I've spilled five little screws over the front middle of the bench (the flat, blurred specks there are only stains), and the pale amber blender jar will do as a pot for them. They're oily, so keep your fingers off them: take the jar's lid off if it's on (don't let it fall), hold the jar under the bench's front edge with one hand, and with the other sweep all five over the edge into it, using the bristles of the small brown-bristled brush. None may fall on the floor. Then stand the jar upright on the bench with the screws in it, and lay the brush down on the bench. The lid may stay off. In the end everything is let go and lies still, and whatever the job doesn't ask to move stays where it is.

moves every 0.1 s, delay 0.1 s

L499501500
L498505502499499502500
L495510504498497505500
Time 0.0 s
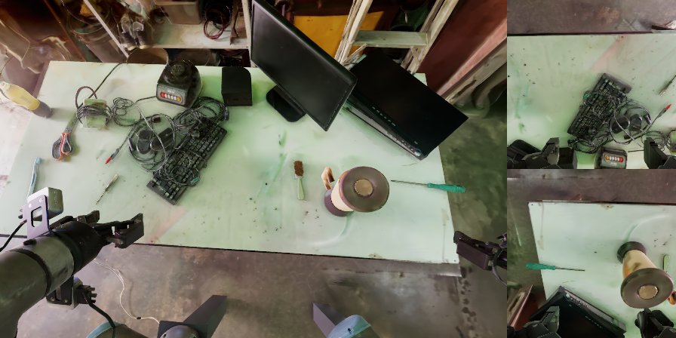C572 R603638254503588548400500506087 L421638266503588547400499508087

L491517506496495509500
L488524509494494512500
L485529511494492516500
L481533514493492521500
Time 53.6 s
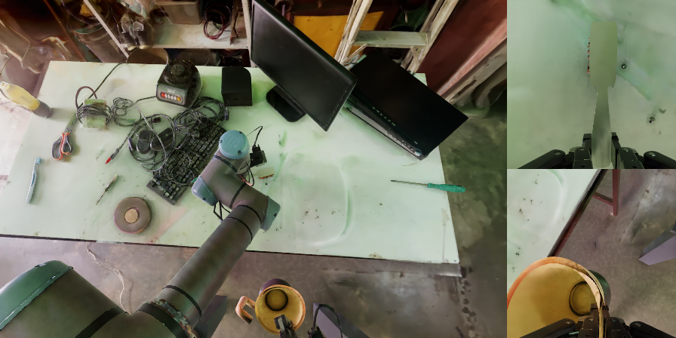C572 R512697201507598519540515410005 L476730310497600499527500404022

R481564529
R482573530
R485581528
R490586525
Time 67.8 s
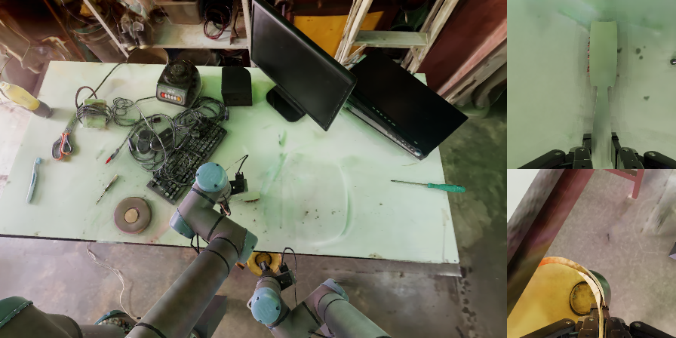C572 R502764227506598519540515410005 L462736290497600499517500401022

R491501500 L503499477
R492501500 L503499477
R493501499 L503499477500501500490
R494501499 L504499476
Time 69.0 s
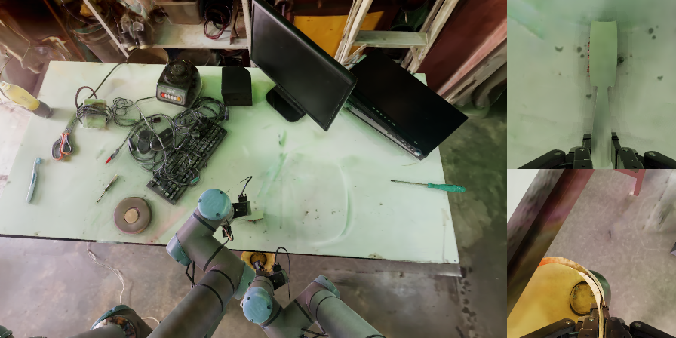C572 R497764228506598519540515410005 L464736272497600499514500401022

R498502499 L503499476500502500490
R499502499 L503499476
L503500476500502500490
L503500477
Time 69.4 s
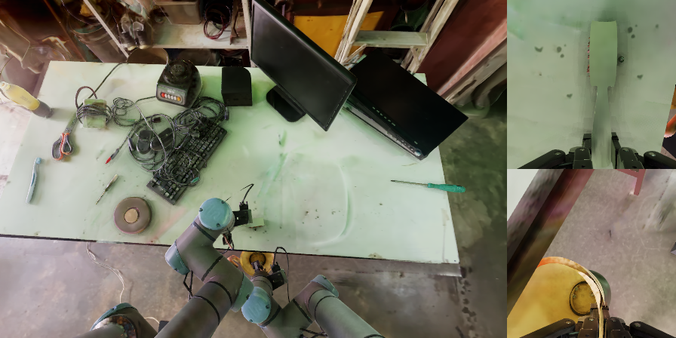C572 R497764228506598519540515410005 L465735267496600499513500401022

L503500477500503500490
L502500477
L502499476500503500490
L502499476500503500490
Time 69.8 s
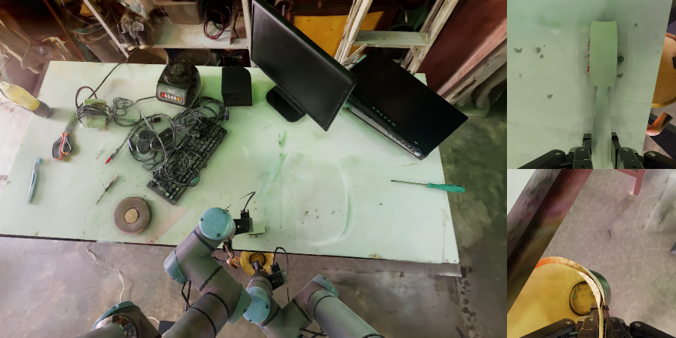C572 R497764227507598519541515410005 L466736261496600499511500401022

L502499476500503500490
L502499476500504500490
L501500477500504500490
L501500482
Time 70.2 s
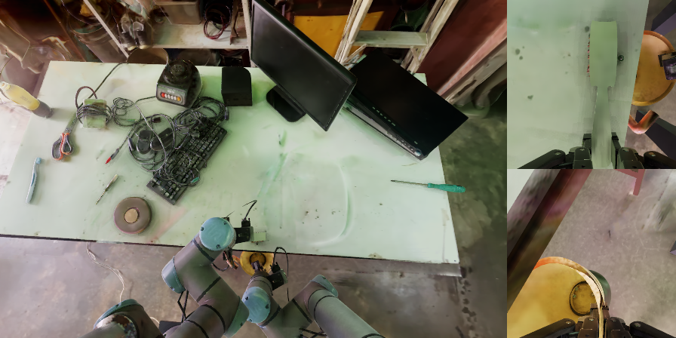C572 R497764227507598519541514410005 L466735255496600500508500400022

L501500483
L501500484500502500490
L501500485
L500500485500502500490
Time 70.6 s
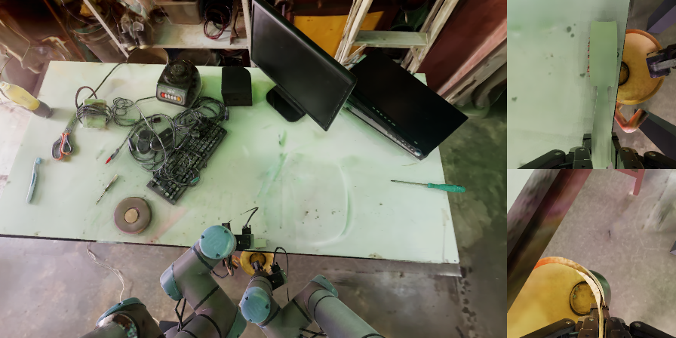C572 R497764227507598519541514410005 L467735251496600500506500400022

L500500486
L500500487500502500490
L500499488
L500498490
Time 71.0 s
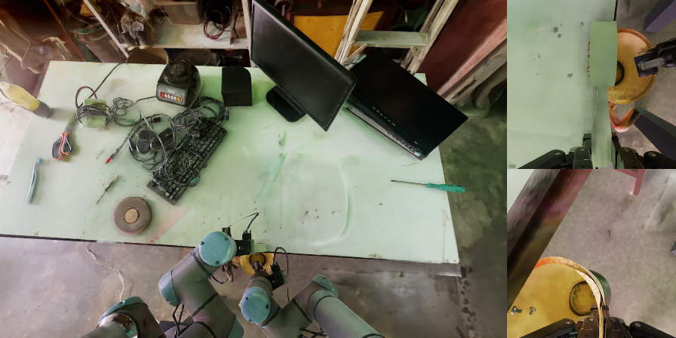C572 R497764227507598519541514410005 L467736248496600500504500400022

L500496491
L500495492
L500495494
L500495496
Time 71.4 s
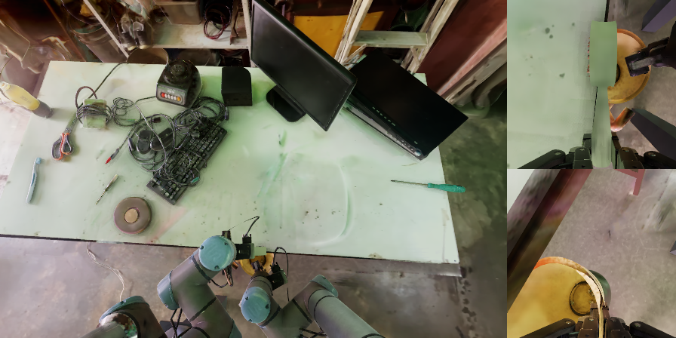C572 R497764227507598519541514410005 L467735246496600500504500400022

L499494498
L499494499
L499494500
L500494500
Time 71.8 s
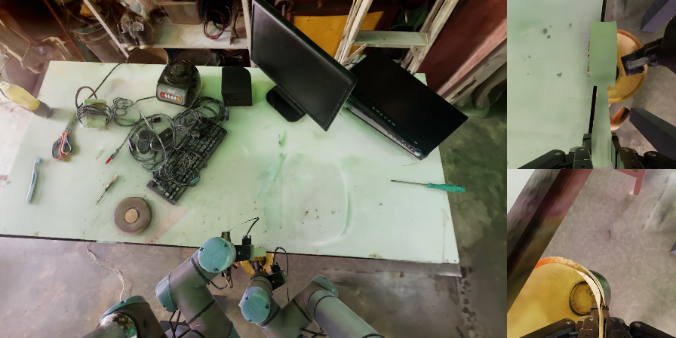C572 R497764227507598519541515410005 L466734245496600500504500400022

L501494501
L501494501
L501495501
L501495501
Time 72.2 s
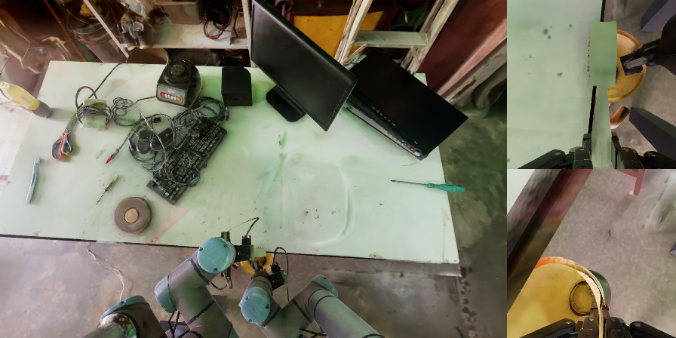C572 R497764227507598519541515410005 L466732245496600500504500400022

L501495501
L501495501
L501495501
L501494501
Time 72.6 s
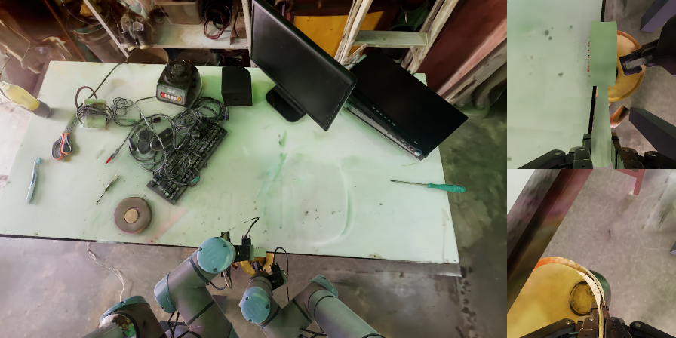C572 R497764227507598519541515410005 L466732245496600500504500400022

L501494501
L501494501
L501495501
L501496501
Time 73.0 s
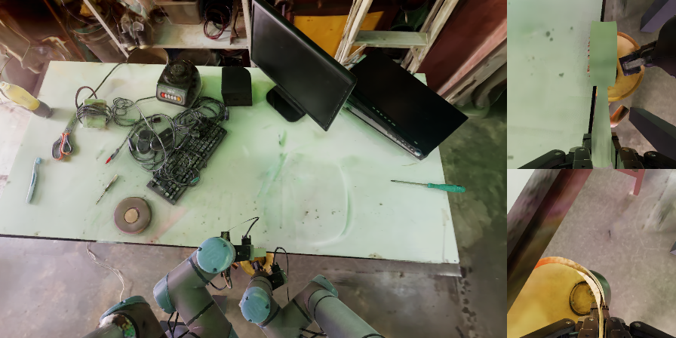C572 R497764227507598519541515410005 L466730245496600500504500400022

L500497501
L500498501
L500498500
hold
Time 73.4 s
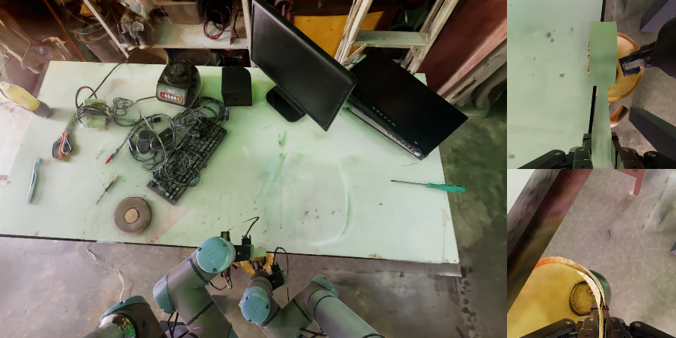C572 R497764227507598519541515410005 L467730245496600500504500400022

hold
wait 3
R500500494 L495501503
R500500488 L490501506500501500490
R499500482 L485501509
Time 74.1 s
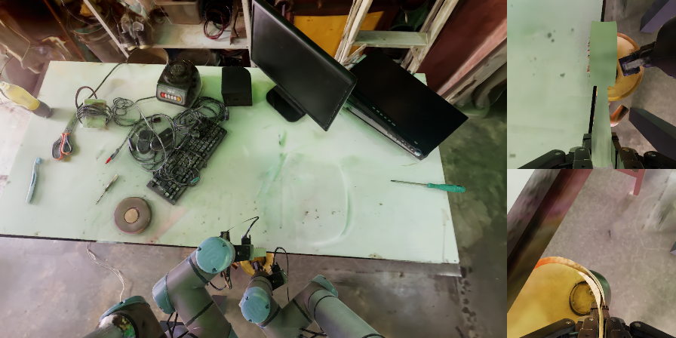C572 R497764227507598519540514410005 L466730245496600500504500400022

R498500479 L482501510
R498500478 L480501511500502500490
R498501477 L480501511
R498499478 L479501511
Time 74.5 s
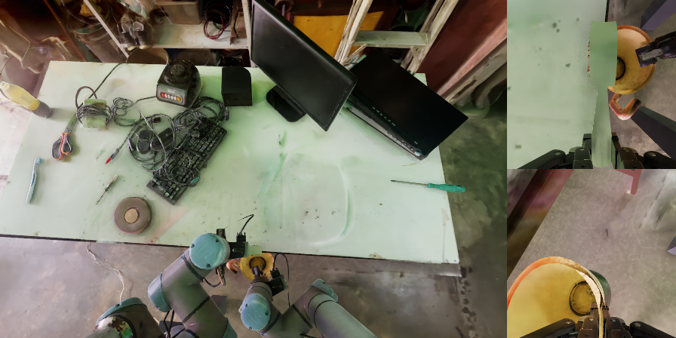C572 R497764222507598519540514410005 L462730248497600500502500400022

R499498479 L479501512500502500490
R499494482 L479501512
R499491485 L479501512
R499486489 L479501512500502500490
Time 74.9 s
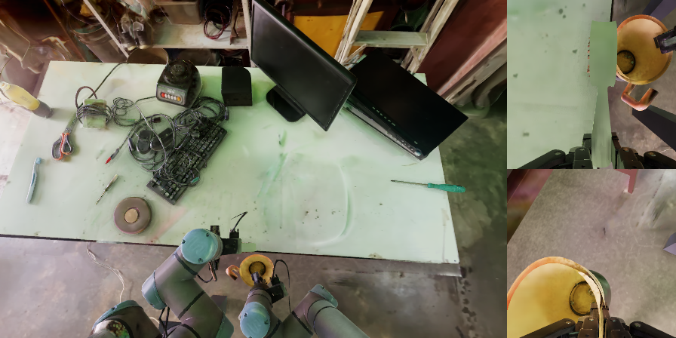C572 R496764217507598519540515410005 L456730250497600500501500400022

R499482493 L479501512
R500479496 L479501512
R500477497 L479501512
R500476498 L479501512500502500490
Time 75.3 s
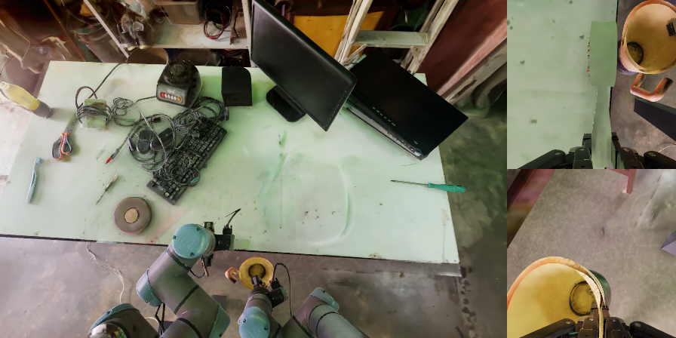C572 R496759216507598519540515410005 L451730253497600500500500400022

R500476499 L479501512
R500476499 L478501512
R499476500 L479501511
R499476500 L479501511500502500490
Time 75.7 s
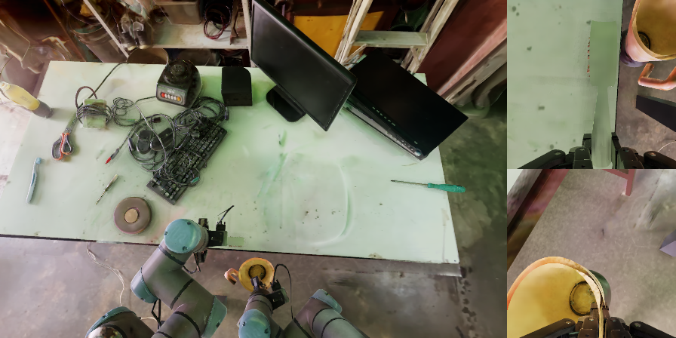C572 R496754215507598519540514410005 L446730256497600500498500400022

R499475500 L479501511
R499475500 L479501512
R499475500 L478501512
R499475500 L478501512500502500490
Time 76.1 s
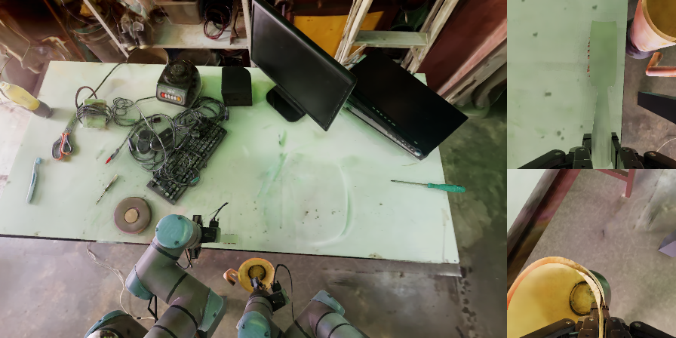C572 R496748215507598519540514410005 L441730259497600500497500400022

R499475500 L479501512
R499475500 L479502512
R499475500 L480502511
R499475500 L484506509
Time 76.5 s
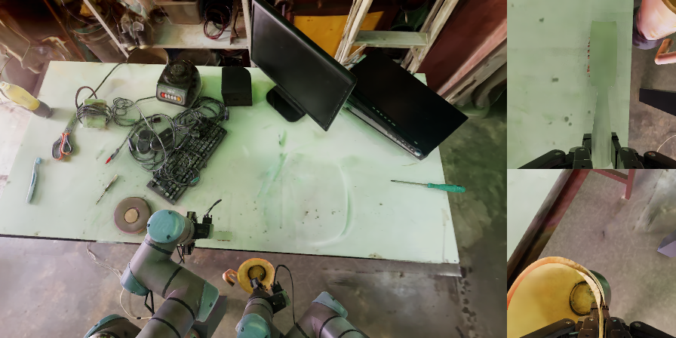C572 R496742215507598519540514410005 L436730261497600500496500400022

R499475500 L488511507
R499475500 L492513504
R500475500 L496515503
R500475500 L497513501500501501528
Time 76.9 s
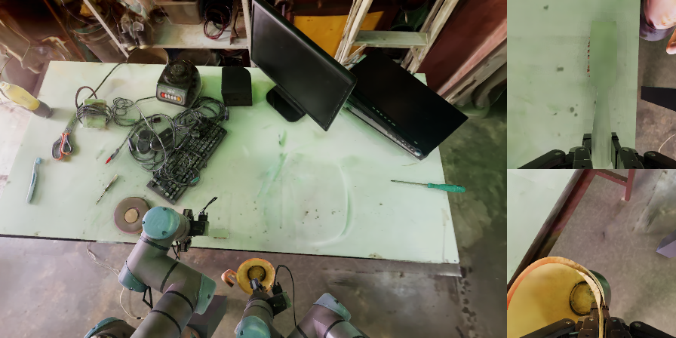C572 R496736215507598519540514410005 L434732263497600500496500400022

R499475500 L498510500500501501528
R499475501 L499507499500501501528
R499475501 L499505499500501500528
R499475501 L500503499500500500525
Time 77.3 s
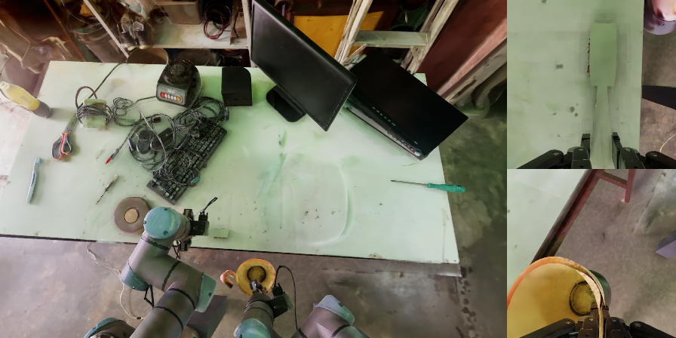C572 R496731215507598519540514410005 L433734263497600500495500400040

R499475500 L500502499500500500509
R500475500
R500475500
R500475500
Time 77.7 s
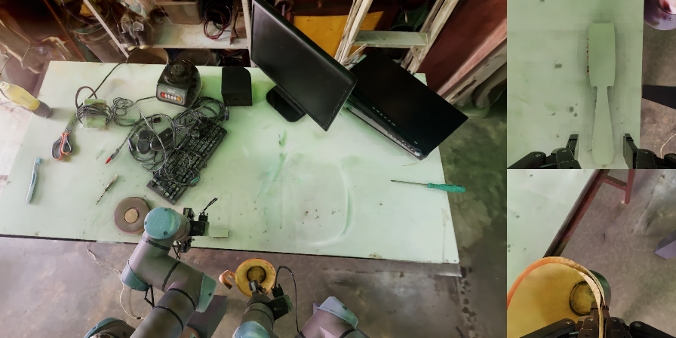C572 R496725215507598519540514410005 L433735263497600500495500400050

R499475500
R499475501
R499475501
R499475501
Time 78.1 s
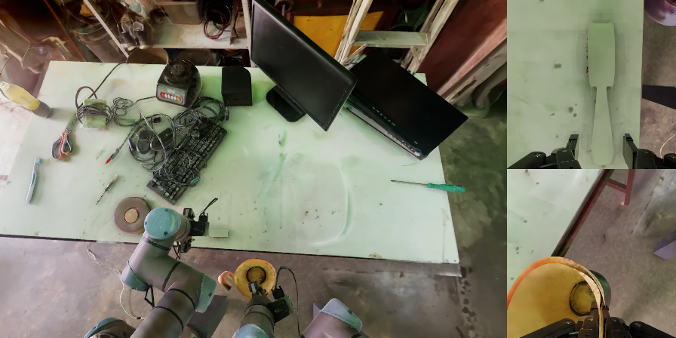C572 R496719215507598519540514410005 L433735263497600500495500400049

R499475500
R500474500
R500475500
R500475500
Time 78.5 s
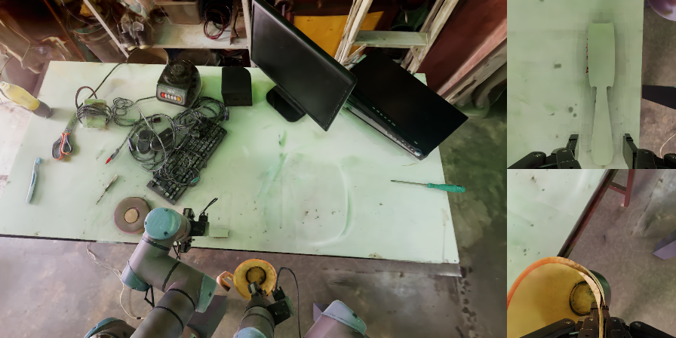C572 R496713215507598519540514410005 L433735263496600500495500400049

R499475500
R499474500
R499475501
R499475501
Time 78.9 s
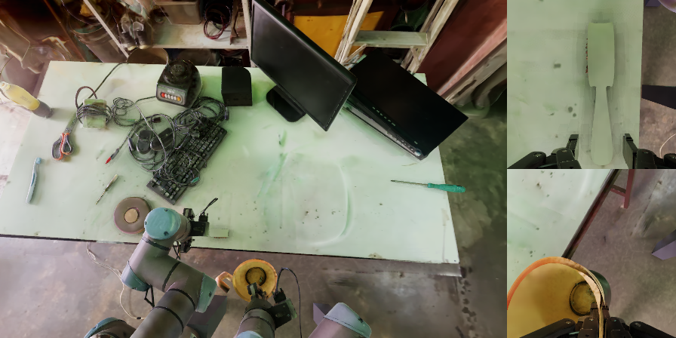C572 R496707215507598519540514410005 L433735263496600500495500400049

R499475500
R500474500
R500475500
R500475500
